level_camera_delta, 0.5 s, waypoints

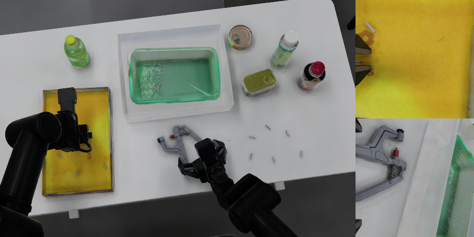R 54 1347 286, -36 64 68, 88 0 47, 107. L -293 1346 311, -1 99 10, 99 0 12, 16. Camera 1368, 0 96 27, 100 0 0

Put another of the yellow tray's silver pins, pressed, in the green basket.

R494502506500501500500 L503503501500500500501
